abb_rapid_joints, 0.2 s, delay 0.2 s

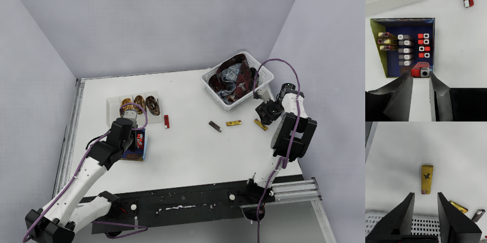R joints -27 109 82 -53 -20 -64, 349 -455 66, 30 22 -93, -62 78 -1, 40. L joints -32 60 53 -39 -15 -16, 257 191 177, 70 -12 -70, -17 -99 0, 23. Camera -128 -1 987, 48 -3 -87, -9 -100 -2
T_ROB_R: MoveAbsJ [-27.2,109.1,81.8,-52.7,-19.8,-63.9], vmax, fine, tool0;
T_ROB_R: g_MoveTo 40.0;
T_ROB_L: MoveAbsJ [-31.6,60.4,53.0,-39.3,-15.2,-15.7], vmax, fine, tool0;
T_ROB_L: g_MoveTo 22.8;

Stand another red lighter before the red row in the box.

T_ROB_R: MoveAbsJ [-27.9,109.0,79.8,-51.3,-18.7,-62.5], vmax, fine, tool0;
T_ROB_R: g_MoveTo 41.1;
T_ROB_L: g_MoveTo 11.8;
